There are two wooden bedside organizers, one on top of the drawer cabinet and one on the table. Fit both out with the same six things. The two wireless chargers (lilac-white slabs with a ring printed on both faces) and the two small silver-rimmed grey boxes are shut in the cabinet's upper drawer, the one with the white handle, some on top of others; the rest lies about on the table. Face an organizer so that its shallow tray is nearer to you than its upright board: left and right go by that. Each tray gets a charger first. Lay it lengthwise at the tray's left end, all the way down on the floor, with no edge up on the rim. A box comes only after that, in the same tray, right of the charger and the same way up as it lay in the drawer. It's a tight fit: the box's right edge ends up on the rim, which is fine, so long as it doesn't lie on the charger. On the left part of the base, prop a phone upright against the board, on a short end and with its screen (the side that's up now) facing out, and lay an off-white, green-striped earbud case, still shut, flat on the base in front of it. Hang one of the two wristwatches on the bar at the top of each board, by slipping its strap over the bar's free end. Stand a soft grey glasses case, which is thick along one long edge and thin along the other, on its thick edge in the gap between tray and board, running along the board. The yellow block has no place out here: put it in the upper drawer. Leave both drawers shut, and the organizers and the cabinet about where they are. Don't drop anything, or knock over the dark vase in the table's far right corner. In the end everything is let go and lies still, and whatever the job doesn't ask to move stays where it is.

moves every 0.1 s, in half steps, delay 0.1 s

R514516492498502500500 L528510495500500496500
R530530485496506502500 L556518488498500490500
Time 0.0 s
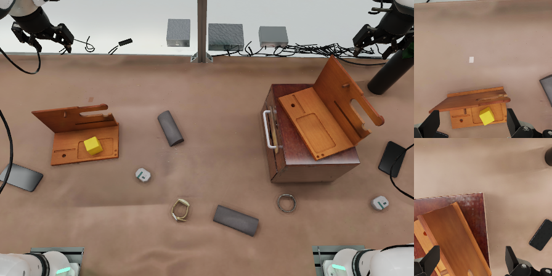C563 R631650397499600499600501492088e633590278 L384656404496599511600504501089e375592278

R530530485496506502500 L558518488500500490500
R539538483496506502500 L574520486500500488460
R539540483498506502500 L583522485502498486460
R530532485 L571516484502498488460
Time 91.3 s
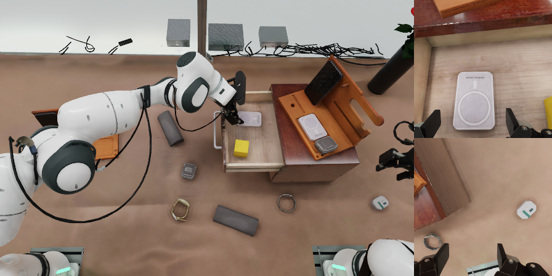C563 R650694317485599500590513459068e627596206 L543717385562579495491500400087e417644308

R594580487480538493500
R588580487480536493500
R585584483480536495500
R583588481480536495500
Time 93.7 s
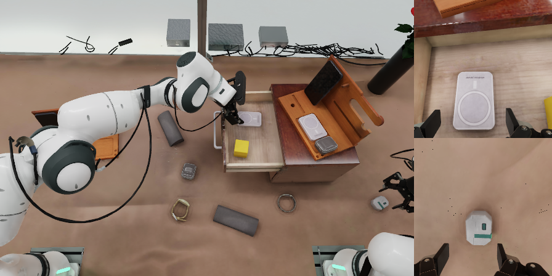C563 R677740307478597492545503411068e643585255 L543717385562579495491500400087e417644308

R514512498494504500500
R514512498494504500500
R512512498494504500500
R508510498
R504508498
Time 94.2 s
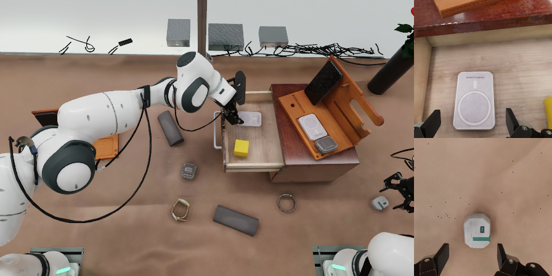C563 R678742307478597490543501410068e644585257 L543717386562579495491500400087e417644308

hold
hold
R496496502
R496494502
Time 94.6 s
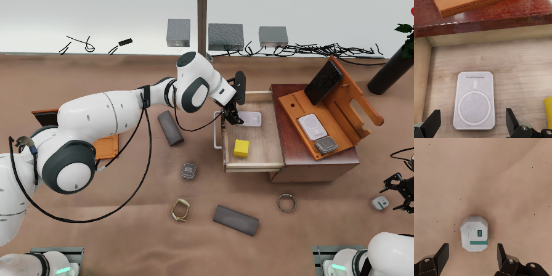C563 R679743307478597489543500410068e645585260 L543717385562579495491500400087e417644308

R496494502
R498494500
R498494500
R498494500
R498494500
R496514500502496500500 L510514500500502498500
R496534498502492500500 L522528501
R496550498502492500500 L530540501
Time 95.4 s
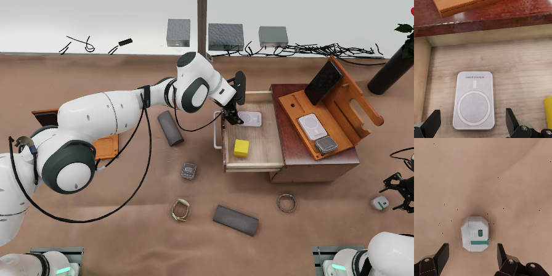C563 R679743307478597489543500410068e645586260 L543718385562579494491500400087e417644308

R496566492500492500500 L540550501
R496566488496492498500 L542546505
R498562488494492498500 L542540509
R498546492496494498500 L532528513
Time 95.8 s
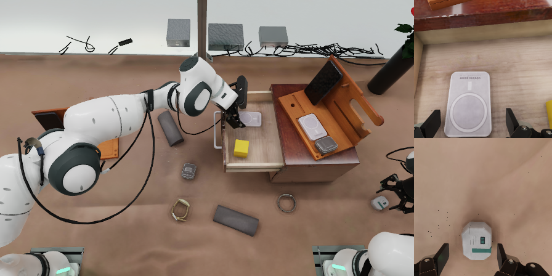C563 R678748308478597491544502410068e647587265 L545722384562578493491499400087e419648308

R500530496498494500500 L522518515
R502520498 L514512514
R502514500 L508510512
R504514500498494500460 L508510508
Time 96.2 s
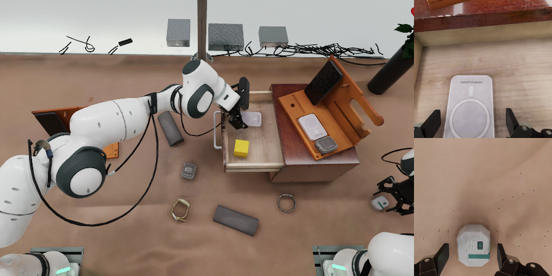C563 R678751307478597490544501410068e648588269 L548724384563577494491499400087e421652308

R504514500498494500460 L508512506
R504514500498496500460 L510508512
R504512498498498500460 L509494520
R502512496498498498460 L505480526
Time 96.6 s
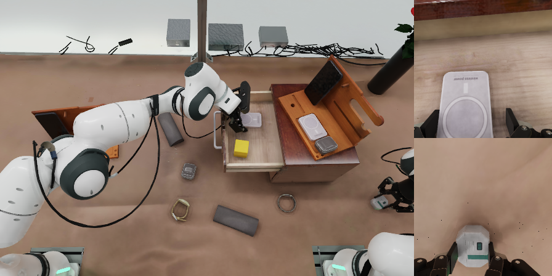C563 R678751307478597490545501411044e648588269 L548728382561578492489498401087e422654307

R502512496498498498460 L499480524
R502512496498498498460 L497478520
R502512496 L498482512
R502512496 L500486504
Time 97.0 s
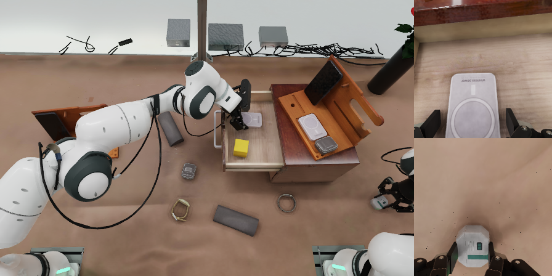C563 R678751307478597490545501411044e648588269 L549727385562578494490500401087e423657307

R502512496 L500494498
R502512496 L500498496
R502512496 L498498496498500500460
R502512496 L498498496498500500460
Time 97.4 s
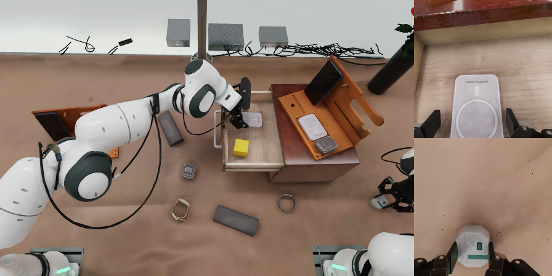C563 R678751307478597490546501411044e648588269 L549726386562578494490501400086e423657307

R502512496 L498498496498500500460
R502512496 L498498496498500500460
R502512494 L498498496498500500460
R502512494 L498498496498500500460
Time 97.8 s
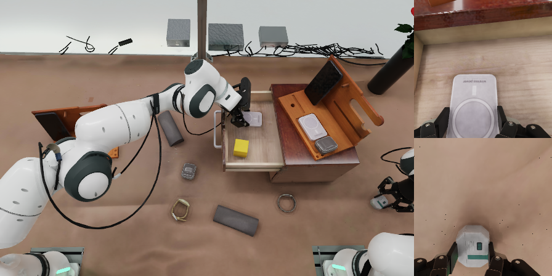C563 R678751307478597490546501411044e648588269 L549726386562578494490500400066e423657307

R502512494 L498498496498500500460
R502512494 L498498496
R502512494 L498498496
R502512494 L498498496
R502512494
R502504494
R504494494
R496466496498496500490 L494492500
R488436498498492500490 L490488502
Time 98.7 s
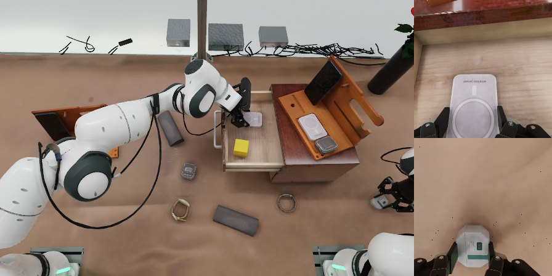C563 R678751307478597490546501411044e648587268 L549726385562578493490500400066e423656307

R480410497498490500490 L486482502
R456372503500484500490 L468450499500496500490
R436346504502478500490 L454420497500494500490
R442372500502484498490 L460428499502494498490
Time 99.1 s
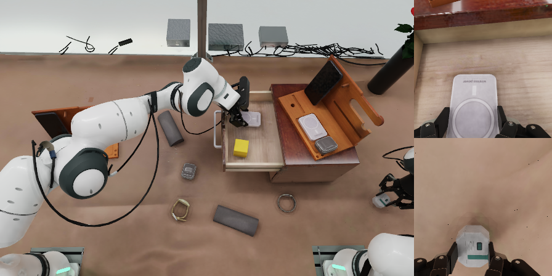C563 R676743309478597486553500415044e645586261 L547723385562578493490499400066e421652308

R444384496504484496490 L468448497
R448400486502484494490 L482476497
R449406480498480494490 L496494498
R461422479498486494490 L506502502500496496490
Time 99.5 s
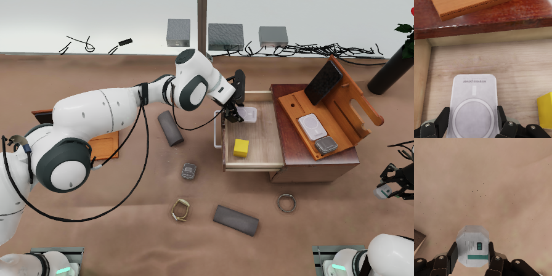C563 R667727312478597486561503421044e637584244 L541715384561579494491499400066e415641308

R463420483498484492490 L510498506500496494490
R463414483498484492490 L508494510502496496490
R460406487496482492490 L506494510
R472418487498486490490 L504496508
